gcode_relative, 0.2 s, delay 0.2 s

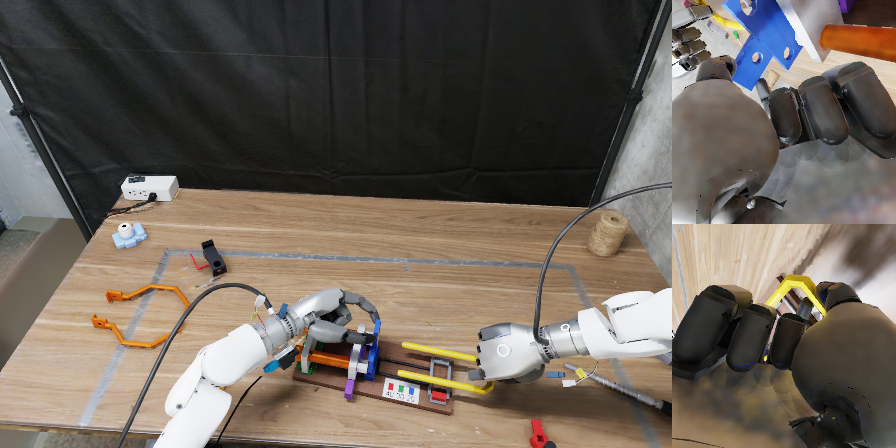R 400 -230 62, 49 -11 -86, -21 -98 0, 10, tips -66 -153 227, -65 -169 227, -31 -138 134, -12 -143 127, 7 -146 125. L 442 -8 133, -19 -85 -49, 98 -17 -8, 28, tips -52 152 219, -53 191 221, -18 147 127, 0 152 117, 17 159 112. Camera -65 50 836, 75 2 -66, 4 -100 1

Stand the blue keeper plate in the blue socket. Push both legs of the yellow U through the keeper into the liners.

T1 G91 G1 X0.0 Y0.0 Z0.0 A0.0 B0.0 C0.0 S0.0
T2 G91 G1 X0.0 Y0.1 Z-3.1 A0.0 B0.0 C0.0 S11.5
